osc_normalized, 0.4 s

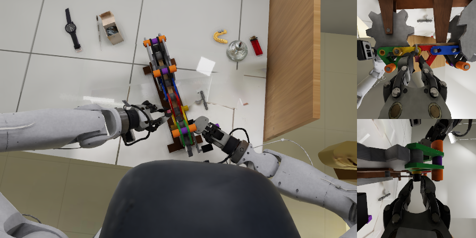R 355 -21 161, 44 90 -2, 2 1 100, 18. L 375 77 183, 36 -74 -57, 91 42 3, 9. Camera 177 14 1030, 21 2 -98, 11 -99 0

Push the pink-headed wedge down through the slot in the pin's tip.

[0.000, 0.000, 0.000, 0.000, 0.000, 0.000, 0.52, -0.001, 0.003, -0.011, 0.012, 0.013, 0.003, 0.60]
